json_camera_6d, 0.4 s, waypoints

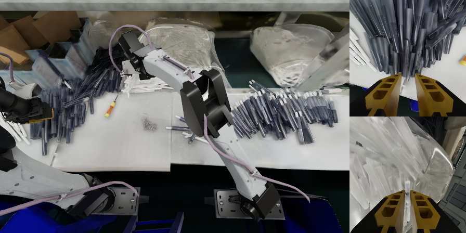R -118 -218 676, -5 -24 97, -12 -96 -24, 8. L -472 2 544, -4 31 95, 96 -27 13, 24. Camera 573, -1 -48 -88
{"right": {"position": [-0.118, -0.218, 0.676], "rotation": [-0.992, 0.124, -0.018, -0.116, -0.964, -0.240], "gripper": 0.008}, "left": {"position": [-0.472, 0.002, 0.544], "rotation": [-0.293, -0.911, 0.290, 0.955, -0.267, 0.127], "gripper": 0.024}}

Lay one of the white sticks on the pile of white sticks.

{"right": {"position": [-0.118, -0.212, 0.688], "rotation": [-0.992, 0.123, -0.019, -0.115, -0.964, -0.238], "gripper": 0.021}, "left": {"position": [-0.472, 0.002, 0.542], "rotation": [-0.294, -0.910, 0.291, 0.955, -0.268, 0.126], "gripper": 0.023}}
